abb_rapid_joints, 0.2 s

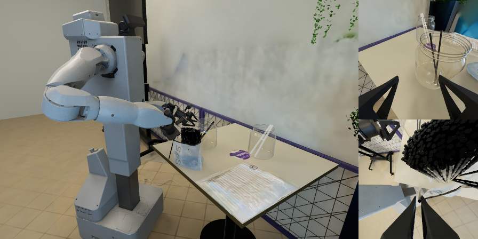R joints -60 -66 89 116 -74 -44 20, 414 -122 173, -7 63 -78, 80 -43 -42, 11. L joints -32 4 2 -125 4 26 0, 439 242 134, 92 -1 -39, -1 -100 0, 89. Camera 816 -1125 675, -32 88 -34, 94 34 0
T_ROB_R: MoveAbsJ [-60.0,-66.0,88.8,116.3,-73.9,-43.8,20.2], vmax, fine, tool0;
T_ROB_R: g_MoveTo 11.0;
T_ROB_L: MoveAbsJ [-31.7,3.5,2.3,-124.9,4.0,26.3,0.4], vmax, fine, tool0;
T_ROB_L: g_MoveTo 89.2;

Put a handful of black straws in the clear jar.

T_ROB_R: MoveAbsJ [-61.0,-66.0,88.6,116.3,-73.3,-43.1,20.4], vmax, fine, tool0;
T_ROB_R: g_MoveTo 2.9;
